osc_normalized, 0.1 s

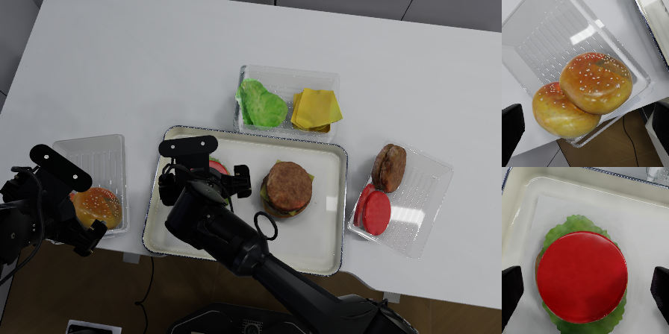R 326 127 73, 45 11 -89, 26 -97 1, 99. L 226 319 144, 31 9 -95, -41 -88 -22, 99. Camera 142 17 755, 30 5 -95, 15 -99 0

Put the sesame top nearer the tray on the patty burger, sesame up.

[-0.024, -0.058, 0.034, 0.003, 0.005, -0.011, -1.00, 0.007, 0.002, -0.014, 0.013, 0.027, -0.053, -1.00]
